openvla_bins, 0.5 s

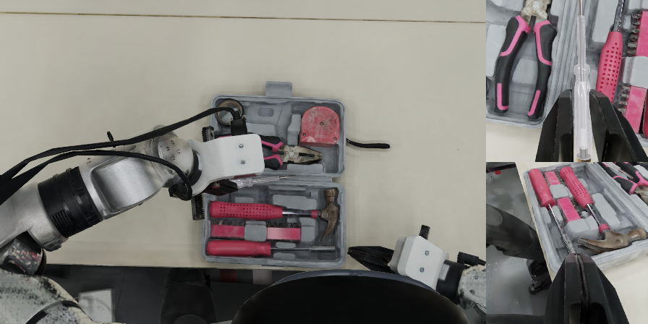R 149 120 669, -83 -20 52, 37 -89 26, 0. L -12 28 686, 49 17 85, 14 95 -27, 11. Camera 728, 0 -27 -96

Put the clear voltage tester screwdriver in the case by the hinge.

128 128 128 128 128 128 0 140 131 128 128 135 149 0
